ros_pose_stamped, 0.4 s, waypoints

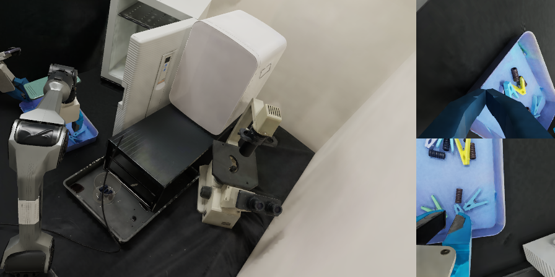R 341 54 65, 19 20 -96, 96 -23 14, 18. L 329 276 47, 46 -37 -81, 53 -61 59, 0. Camera -109 -565 900, 71 23 -67, 57 -75 35
right_pose: {position: {x: 0.3410, y: 0.0539, z: 0.0655}, orientation: {x: -0.772, y: -0.620, z: -0.138, w: 0.017}}
right_gripper: {position: 0.0178}
left_pose: {position: {x: 0.3288, y: 0.2760, z: 0.0472}, orientation: {x: 0.885, y: 0.346, z: 0.154, w: 0.271}}
left_gripper: {position: 0.0000}

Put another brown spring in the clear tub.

right_pose: {position: {x: 0.3588, y: 0.0958, z: 0.0479}, orientation: {x: -0.789, y: -0.603, z: -0.115, w: 0.018}}
right_gripper: {position: 0.0234}
left_pose: {position: {x: 0.3276, y: 0.2776, z: 0.0443}, orientation: {x: 0.887, y: 0.347, z: 0.154, w: 0.262}}
